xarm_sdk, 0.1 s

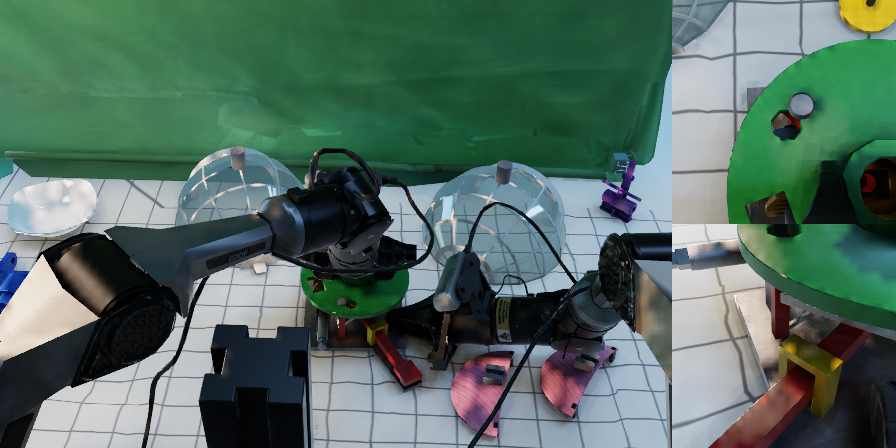R 422 -76 16, 28 90 -34, 96 -29 2, 0. L 443 -18 82, 52 0 -85, 1 -100 1, 40. Camera -228 -36 718, 76 5 -64, 6 -100 0
right.set_servo_cartesian([422.3, -76.1, 16.0, 175.9, -70.3, 77.3])
right.set_gripper_position(0)
left.set_servo_cartesian([443.0, -18.5, 81.9, 179.3, -31.6, 1.2])
left.set_gripper_position(340)

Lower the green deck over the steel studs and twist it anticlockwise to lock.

right.set_servo_cartesian([413.8, -74.4, 6.3, 179.4, -69.0, 74.8])
left.set_gripper_position(254)
